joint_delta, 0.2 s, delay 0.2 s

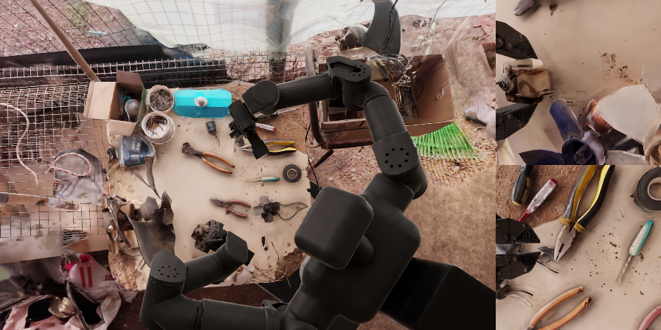R joints -56 -42 70 -92 30 -20 83, 435 -147 59, 0 -1 -100, 39 92 0, 14. L joints 70 157 16 -135 -30 43 -45, 335 209 27, 35 16 -92, -12 98 12, 64. Camera 216 101 1418, 10 -13 -99, -80 -60 0

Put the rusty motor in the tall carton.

R500500500500500500500499 L448496535462527482473479
